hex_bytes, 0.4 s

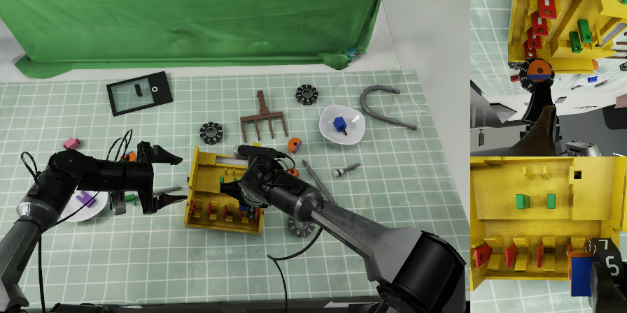R 42 737 256, -2 98 18, 99 4 -11, 16. L -121 671 272, 73 65 20, -17 -11 98, 76. Camera 860, 0 90 44, 100 0 0

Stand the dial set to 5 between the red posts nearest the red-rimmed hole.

80B7F07FD81C80080DFFF932800750790996B2F393
